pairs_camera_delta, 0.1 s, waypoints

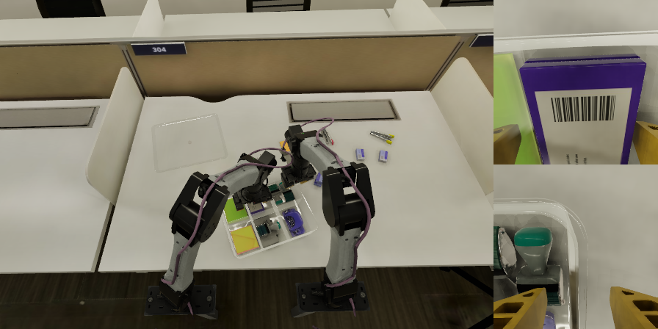R 177 67 971, 2 55 83, 94 -29 17, 43. L 21 143 973, 1 55 84, 95 -27 16, 76. Camera 915, -2 -54 -84

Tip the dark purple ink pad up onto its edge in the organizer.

R: position x=-1 y=-2 z=-6 rotation rx=+0.4 ry=-0.1 rz=+0.2 grip=+1 | L: position x=+1 y=-1 z=+2 rotation rx=+0.2 ry=+0.1 rz=-0.4 grip=+1
